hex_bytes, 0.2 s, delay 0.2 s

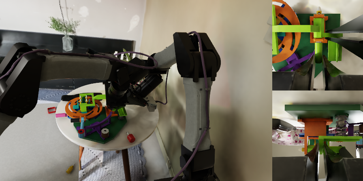R -17 491 643, -62 77 -16, 26 1 -97, 8. L -37 473 591, -16 76 63, 97 -1 25, 13. Camera 560, 6 55 83, 99 -11 0

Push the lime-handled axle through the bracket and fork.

800800800800800800FFF7FC7FB7FC800800800FFF
